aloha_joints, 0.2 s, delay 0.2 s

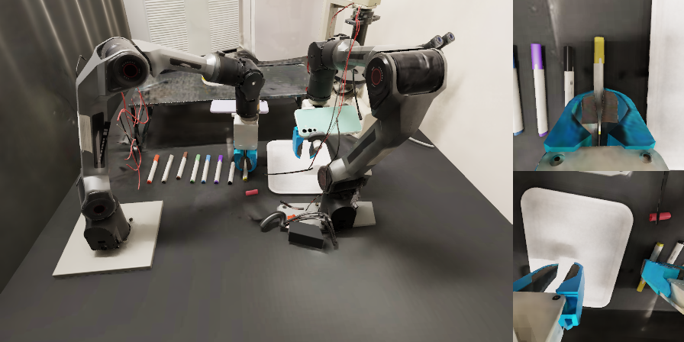R joints 12 63 -42 -2 67 -35, 197 -235 58, 14 3 -99, 6 100 4, 26. L joints -66 109 -82 13 63 68, 208 -63 17, 22 -1 -98, -12 -99 -2, 10. Camera -499 -22 569, 78 -8 -62, -11 -99 -1
[-1.148, 1.901, -1.432, 0.221, 1.106, 1.178, 0.07, 0.211, 1.096, -0.738, -0.030, 1.174, -0.612, 0.19]

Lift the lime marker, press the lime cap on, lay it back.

[-1.143, 1.911, -1.433, 0.234, 1.093, 1.185, 0.20, 0.215, 1.094, -0.740, -0.038, 1.191, -0.601, 0.19]
